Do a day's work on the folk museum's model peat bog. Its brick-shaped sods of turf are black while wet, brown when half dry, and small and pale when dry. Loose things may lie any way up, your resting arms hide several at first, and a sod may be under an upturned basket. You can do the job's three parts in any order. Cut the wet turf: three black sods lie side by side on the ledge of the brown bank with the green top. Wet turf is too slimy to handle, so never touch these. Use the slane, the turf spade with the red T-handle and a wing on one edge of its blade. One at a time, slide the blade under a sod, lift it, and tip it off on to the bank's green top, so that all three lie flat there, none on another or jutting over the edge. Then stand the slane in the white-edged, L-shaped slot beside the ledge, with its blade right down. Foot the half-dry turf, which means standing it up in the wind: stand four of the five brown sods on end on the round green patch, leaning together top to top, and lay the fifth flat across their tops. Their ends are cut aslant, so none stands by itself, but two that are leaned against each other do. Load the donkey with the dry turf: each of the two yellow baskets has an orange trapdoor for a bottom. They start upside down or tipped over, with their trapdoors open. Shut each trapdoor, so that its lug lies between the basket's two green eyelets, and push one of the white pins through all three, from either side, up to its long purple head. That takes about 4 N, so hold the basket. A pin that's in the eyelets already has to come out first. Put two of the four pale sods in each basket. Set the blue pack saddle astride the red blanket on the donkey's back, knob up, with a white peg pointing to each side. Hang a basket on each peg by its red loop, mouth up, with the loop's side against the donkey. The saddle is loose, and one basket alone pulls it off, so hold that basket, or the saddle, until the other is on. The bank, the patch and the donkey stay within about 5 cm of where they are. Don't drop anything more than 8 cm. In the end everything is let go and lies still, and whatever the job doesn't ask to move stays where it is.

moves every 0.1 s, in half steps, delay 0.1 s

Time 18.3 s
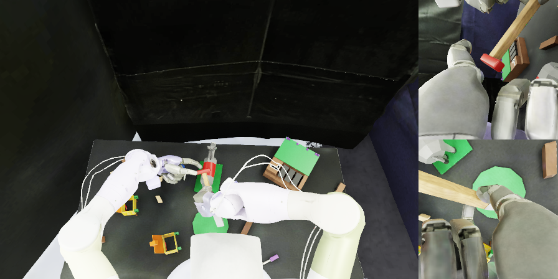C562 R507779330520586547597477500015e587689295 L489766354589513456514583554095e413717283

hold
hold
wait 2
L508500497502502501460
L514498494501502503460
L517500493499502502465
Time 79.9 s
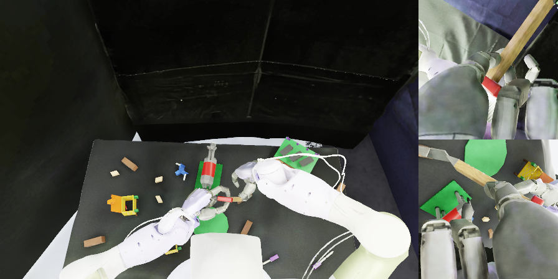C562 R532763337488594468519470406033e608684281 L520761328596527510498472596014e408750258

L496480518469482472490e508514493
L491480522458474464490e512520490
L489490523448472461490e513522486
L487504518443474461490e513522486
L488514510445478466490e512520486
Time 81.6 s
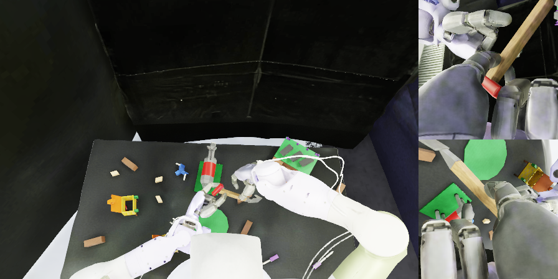C562 R532765336488594467518469407033e608685282 L516761335594497534470543585014e412756254

R497510496
R499510497e492490503
R499510497e490488502
R497506496500502500500
R499506497
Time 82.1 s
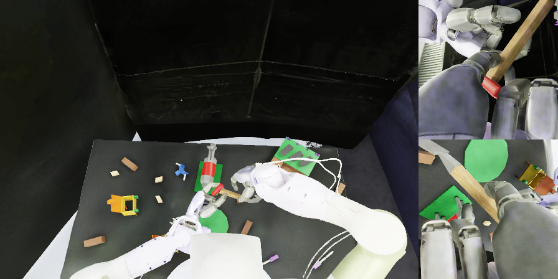C562 R531768335488594467517469407033e607684282 L516761335594497534470543585014e412756254

R500506500
R498506499
R499506497
R499506497
R500506500
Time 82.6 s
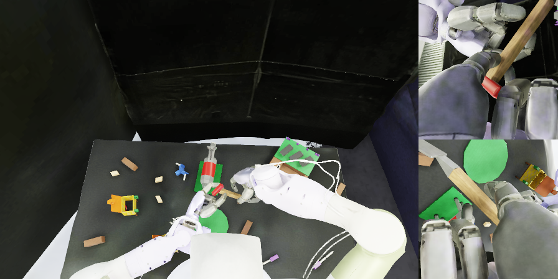C562 R531770334488593467517469407033e606685283 L516761335594497534470543585014e412756254

R500508500e490490502
R499508497e490488502
R499504497
R499506497
R498506499
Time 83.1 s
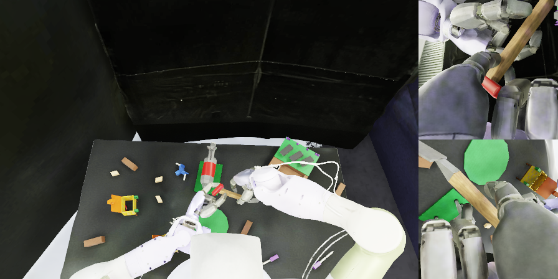C562 R531772333488593467517469406033e605684283 L516761335594497534470543585014e412756254

hold
hold
hold
hold
R500500500500500500466
R500500500500500500466
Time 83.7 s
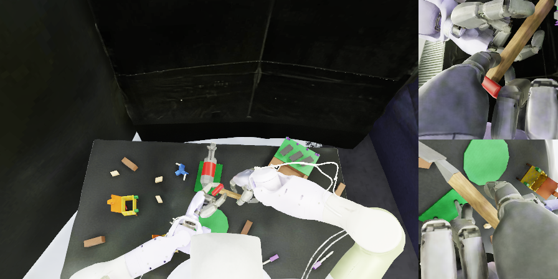C562 R531772333488593467517469406023e605684283 L516761335594497534470543585014e412756254

R500500500500500500489
R500500500500500500489
R500500500500500500489
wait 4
L500500500500500500524
L500500500500500500524
L500500500500500500519
hold
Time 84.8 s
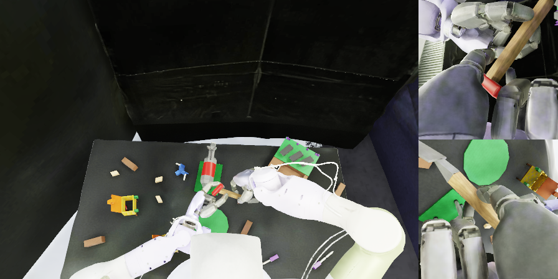C562 R531772333488593467517469406014e605684283 L516761334594497534470543585032e412756253

hold
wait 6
L470502492e481492480
L421504475e445470440
L416506467e441462435
L458506482e471478468
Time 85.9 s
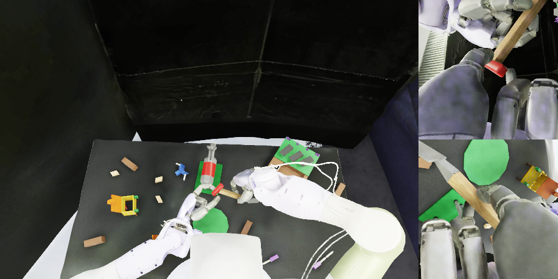C562 R531772333488593467517469406014e605684283 L507761331594497534471543586033e406753248

L491502496
hold
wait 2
L482502496e491492487
L444504483e470472456
L422506473e458454439
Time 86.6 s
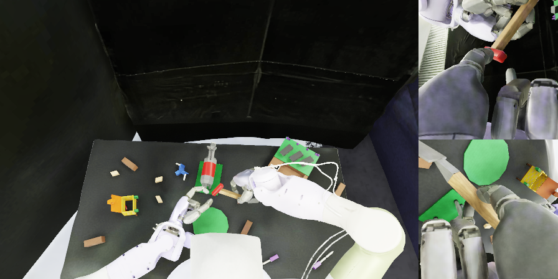C562 R531772333488593467517469406014e605684283 L500761329594497534471543586033e402750242

L439506474e467458453
L475502488e486480480
L495500497
hold
hold
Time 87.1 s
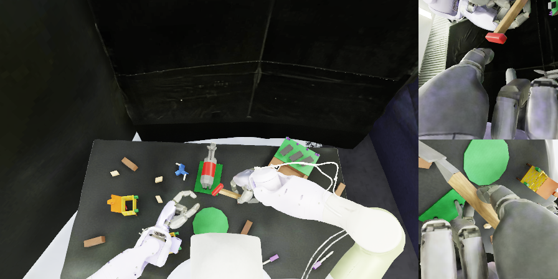C562 R531772333488593467517469406014e606685283 L490761325594497534470543585033e396743234

hold
R496498513500506509490e506510501
R487492549498524532490e521536502
R493486597496550558490e538566499
R533484641500572573490e549586491
R601492670504588573490e554594477
R675508671509596564490e553592466
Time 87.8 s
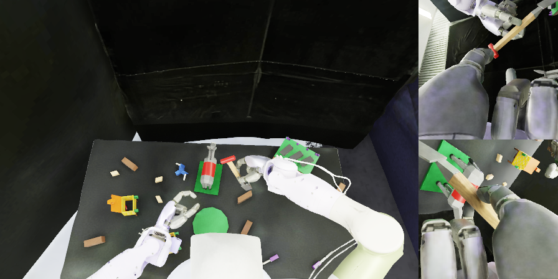C562 R534768358437576484489471405014e613698282 L490761325594497534470543585033e396743234

R721524640511594550490e547578459
R716530591511578532490e535558460
R649522542506550514490e523532471
R561510512503520504490e508512488
R510502503
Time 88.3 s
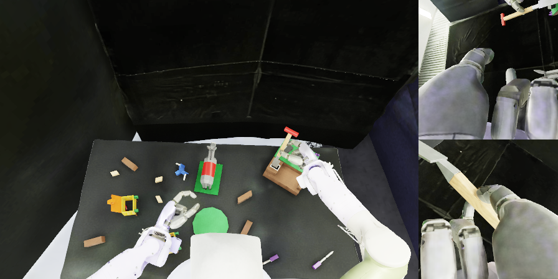C562 R579773385423550539442468425014e623714274 L490761325594497534470543585033e396743234

hold
hold
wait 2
R500508500 L500500500500500500540
R503518499 L500500500500500500540
R501522498 L500500500500500500532
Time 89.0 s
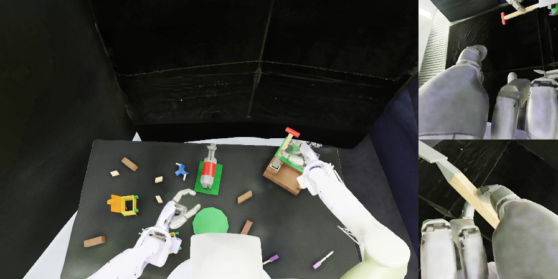C562 R580774385423550540441468426014e623714274 L490761325594497534470543585061e396743234

R500522500 L500500500500500500515
R500520500 L500500500500500500507
R500518500
R500512500
R500510500
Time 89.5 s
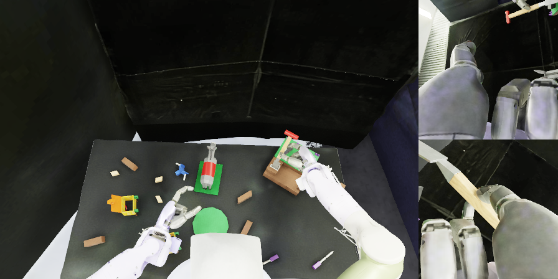C562 R580779385423550539441468426014e622716275 L490761325594497534470543585084e396743234

R500512500
R498514499
R498510499
R500508500
R500508500
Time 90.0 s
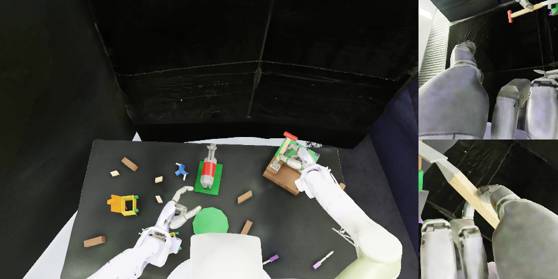C562 R580782385423550539441468426014e621717276 L490761325594497534470543585084e396743234

R500510500
R500508500
R500508500
R500508500
R500504500
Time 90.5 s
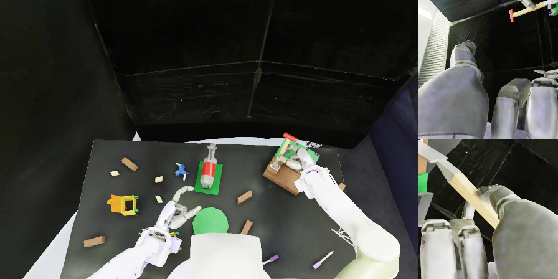C562 R580784385423550539441468426014e620718276 L490761325594497534470543585084e396743234

R500504500
R500506500
R500508500
R500508500
R500508500
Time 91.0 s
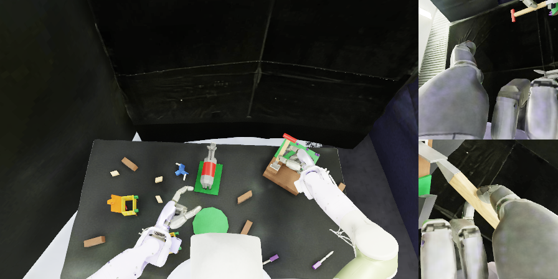C562 R580786385423550539441468426014e620719277 L490761325594497534470543585084e396743234

R500506500
R498506499
R498504499
R500502500
hold
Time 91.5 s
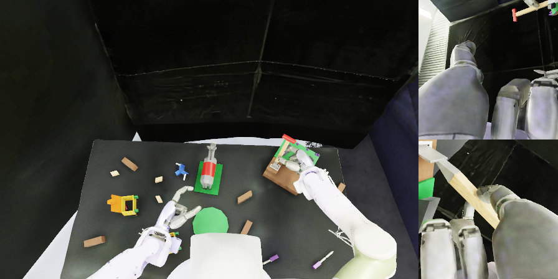C562 R580787385423550539441468426014e619720277 L490761325594497534470543585084e396743234

hold
hold
R500500500502500501524
R500500500502500501524
R500500500500500500518
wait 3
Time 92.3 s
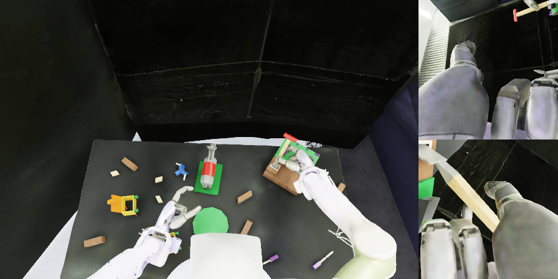C562 R580787385423550540441468426033e620720277 L490761325594497534470543585084e396743234

hold
R507492499
R515482496
R521478494
R521480494
R520480496
R511488496
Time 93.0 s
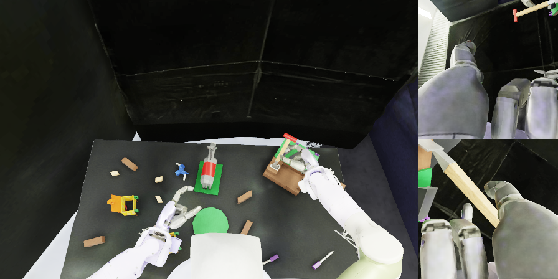C562 R584783384423549540441468425033e622718275 L490761325594497534470543585084e396743234

R503496499
hold
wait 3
L496500500501500503500e499500497
L483498503501500507500e495494487
L466498506503502513500e492488476
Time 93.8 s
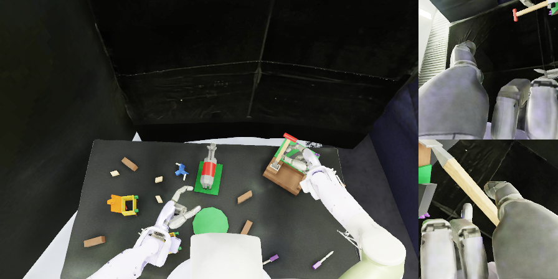C562 R585782383423549540441468426033e622717274 L489761325594499534470542586084e396742233

L454500504502502519500e489480468
L444504501501502525500e487474463
L443506499502506528500e486470464
L446508496501506530500e488468470
L453508497499504529500e490470475
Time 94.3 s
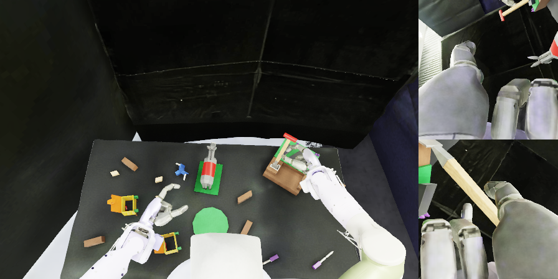C562 R585782383423549540441468426033e622717274 L476761326594517531465533588084e393737225

L462508495497504523500e492476480
L478506496499504515500e496484489
L492504498499502506500e497494496
hold
hold
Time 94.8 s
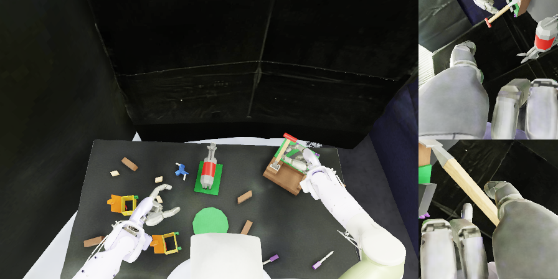C562 R585782383423549540441468426033e622717274 L470762325591531528463528589084e391733221

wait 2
L500498500503500499500e503506495
L497496496511504501500e509520482
L490496488519508503500e520536463
L476502481524508505500e533548443
L459518471524506510500e546550425
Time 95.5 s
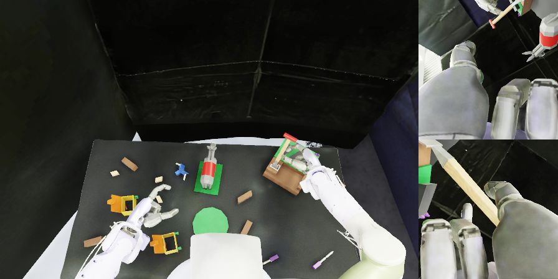C562 R585782383423549540441468426033e622717274 L468761324591530527466518592084e395737215

L439540457520502514500e556546409
L420564436510500521500e568534398
L407584417498498526500e575518392
L400594400489494528500e578502396
L404594388481494526500e577488406
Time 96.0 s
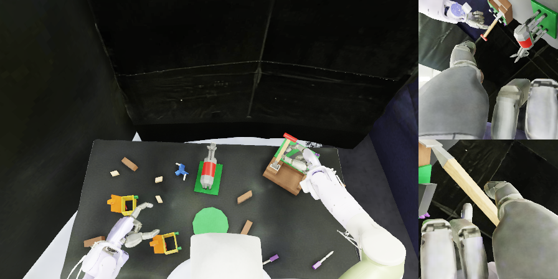C562 R585782383423549540441468426033e622717274 L448776308585544529467503594084e410746192

L416584385476494522500e569482423
L435562401479494516500e555480442
L462536437487496509500e535486466
L486514475495498502500e513494486
L496502494
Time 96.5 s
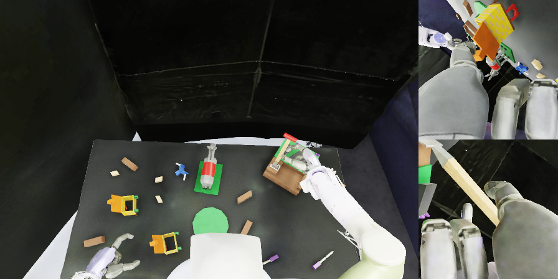C562 R585782383423549540441468426033e622717274 L432792285576561524462512592084e424743176

hold
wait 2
L507508504e496502503
L531526515e488506512
L554546526e478508523
L567556526e471510528
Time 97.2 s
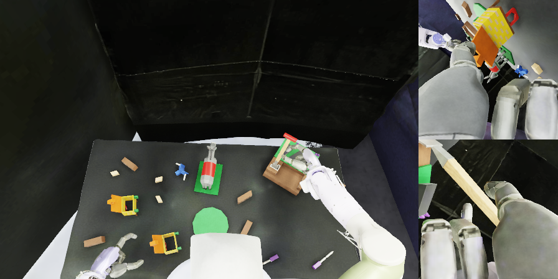C562 R585782383423549540441468426033e622717274 L436796287576560524462513591084e422743178

L570556521e470510530
L559546511e473506527
L538528503e483502516
L515512501e495502506
hold
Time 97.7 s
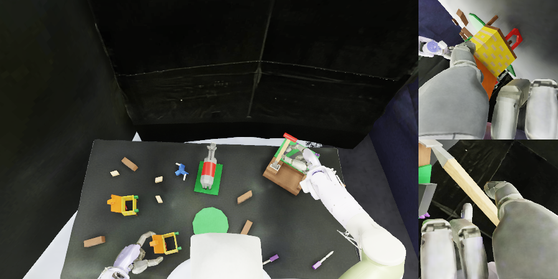C562 R585782383423549540441468426033e622717274 L451807291576560523462513592084e416745184

hold
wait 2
R502502496e501500498
R503508488500496496500e505500494
R505516476502492492500e508502488
R504524464502488487500e513502482
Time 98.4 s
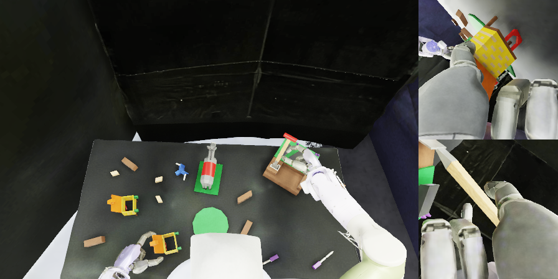C562 R585783382423551538442470424033e623717273 L451808291576560523462513592084e416745184

R508532453502484483500e517504475
R509536442503482481500e519504469
R508540430503478481500e522504464
R506542420503474479500e522504460
R504546411504472478500e522502455
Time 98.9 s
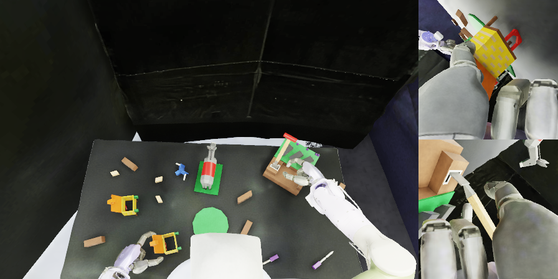C562 R586792367427563526453481414033e628718265 L451808291576560523462513592084e416745184

R500544404504470478500e521502452
R497542398503468479500e521502448
R493540392504466482500e520500445
R491538386504466482500e518498444
R489534386504466482500e517498444
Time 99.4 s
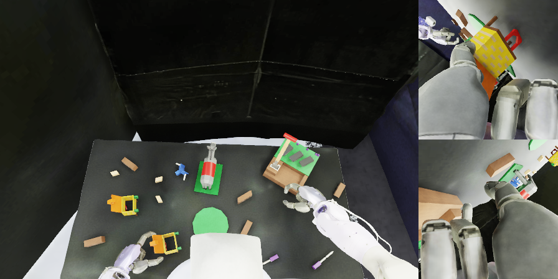C562 R585803339436576508479493403033e633718252 L451808291576560523462513592084e416745184

R487528386505464485500e512498444
R483524389504464487500e511496445
R481520393506466487500e508494448
R482516395505468489500e505494449
R482512404504470491500e503494453
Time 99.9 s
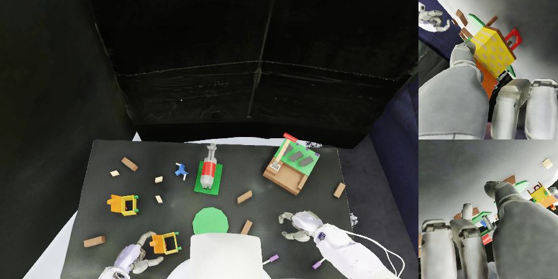C562 R580810310447585493512499401033e636718238 L451808291576560523462513592084e416745184

R482508418506472492500e501496456
R485504430505476494500e502496461
R487502440504480495500e501494467
R491502451504484495500e500494473
R493500465502488496500e499496479
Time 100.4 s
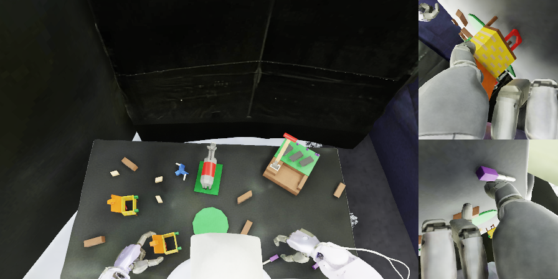C562 R576812290456589486535502406033e636716228 L451808291576560523462513592084e416745184

R494500479501494498500e499498488
R499500493e500498496
hold
hold
hold
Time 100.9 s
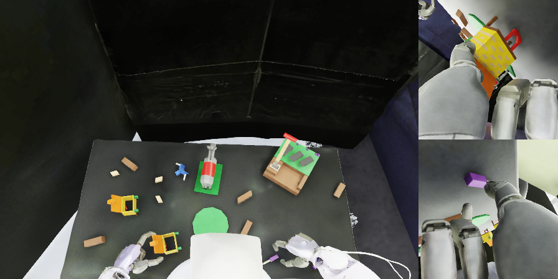C562 R575812286458589485539502408033e636716226 L451808291576560523462513592084e416745184

hold
R496506498498498504495 L505502503500504500500
R492512498496496507495 L513504506500508500500
R492512498496496507500 L515504505500508500500
R493510496 L513504504
R493510496 L512504503
R494510499497498501500 L510504503500502500500
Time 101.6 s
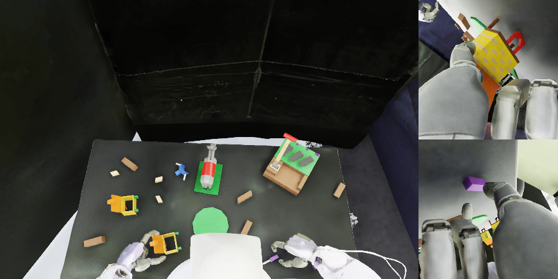C562 R573814286454587482540502409031e636717231 L453809292577561520466512593084e415747186

R494510499 L510502503
R495510497 L510502503
R496508498 L508502502
R496506498 L505502503
R496506498 L505502503
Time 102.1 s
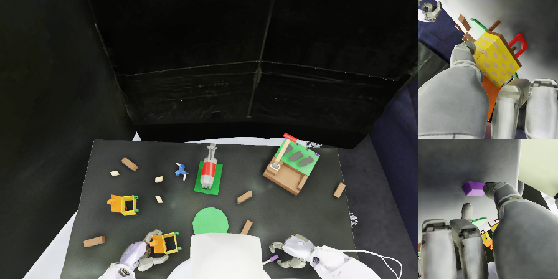C562 R572817286454587481541502409031e636717234 L456809293577561520466513593084e416748187

R496506498 L506502501
R496506498 L506502501
R498506499 L505502503
R498506499 L505502503
R496506498 L506502501
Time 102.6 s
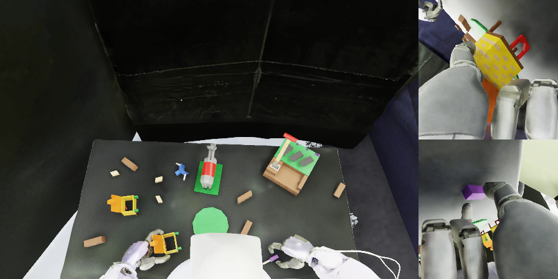C562 R571818285454587481541502409031e636718236 L457810293577561520466513593084e416749187

R496506498 L506502501
R496506500 L505502503
R496508500 L507502504
R496508498 L508502502
R498504499
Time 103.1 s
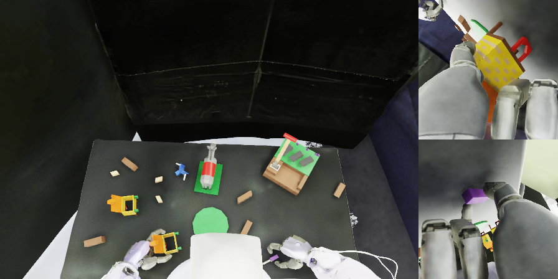C562 R570820285454587481541502409031e636718238 L459811294577561520466513593084e417750188

hold
hold
hold
R500500500499500502470 L500500500500502500463
R500500500499500502470 L500500500500502500463
R498500499500498500491 L500500500500502500484
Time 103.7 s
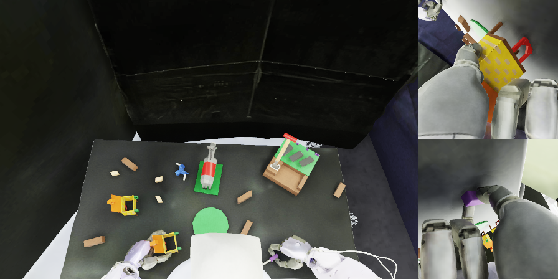C562 R570820285454586481541501409012e636718239 L459811294577561520467512593067e417750188

R498500499500498500491 L500500500500500500485
R500500500500500500491 L500500500500500500485
R500488500 L500488500
R500476500 L500476500
R502472501 L498472499
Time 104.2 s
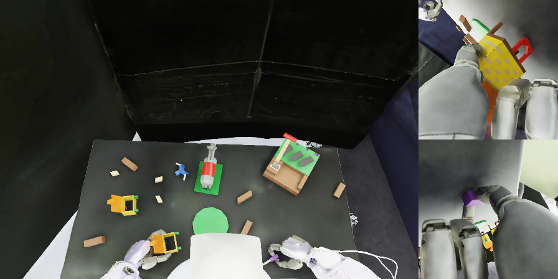C562 R570819285454586480541501409012e636718237 L459809294577561519467512594066e416749188

R502472501 L498472499
R500472500 L500472500
R500472500 L500472500
R502472501 L500474500
R502476501 L500478500
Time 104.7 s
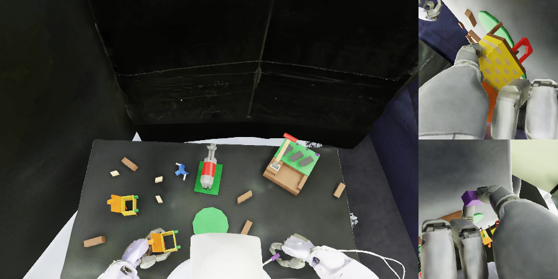C562 R570811285454586480541501409012e636716229 L459801294577561519467512594066e415746186

R500488500 L500488500
hold
hold
hold
L502498505e498502504
L509496518505502503490e494508513
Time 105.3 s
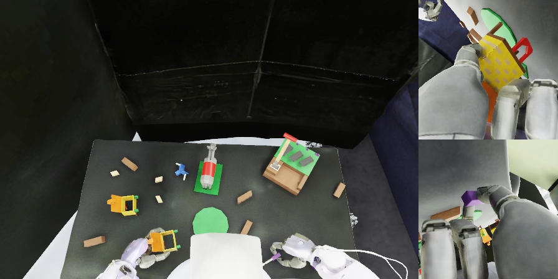C562 R570809285454586480541501409012e636716226 L459799294577561519467512594066e415745186

L519490534515506505490e489518526
L525482550523506507490e485524539
L534474563529508510490e481528553
L539468570532510511490e476528566
L543458577538512514490e474526576
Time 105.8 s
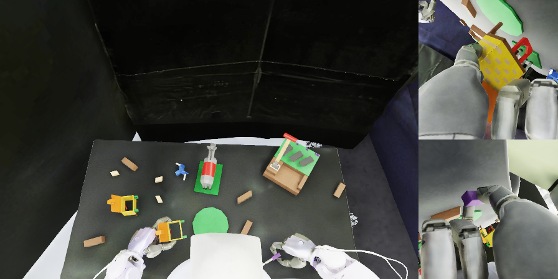C562 R570809285454587480541501409012e636716226 L466795306575561526472493596066e411750196

L544450578543514517490e472520584
L545442576547514518490e472512589
L543438570548514519490e473502591
L540434564550514520490e473492591
L534432557550514520490e475482588
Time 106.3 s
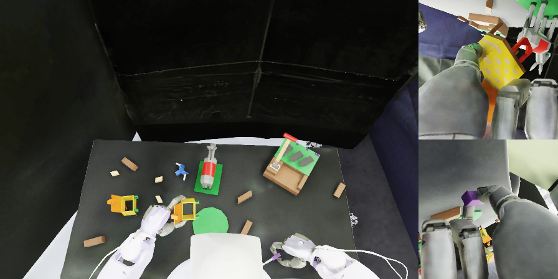C562 R570809285454587480541501409012e636716226 L478781325569559542489452587066e404753218

L530430548550516520490e476474582
L523434540548516519490e477468574
L514438531547514518490e480462564
L508444524543512517490e481460553
L502452519537512516490e485460544
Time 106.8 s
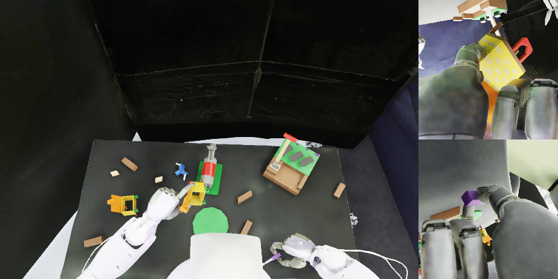C562 R570809285454587480541501409012e636716226 L485764335566549557511419557066e398746237

L500458513531510513490e488464534
L497466510526508511490e489470526
L496476507518506509490e492478516
L496486503511502505490e496486509
L500494500e498494504
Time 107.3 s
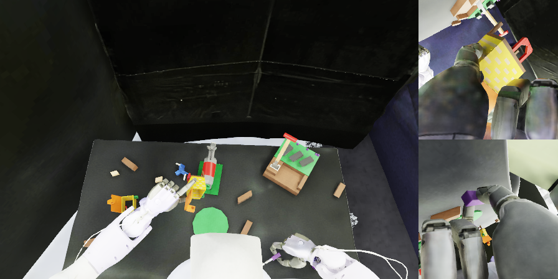C562 R570809285454587480541501409012e636716226 L485756338566542562523410536066e396739245

hold
hold
hold
hold
L505498498496500494490e504508500
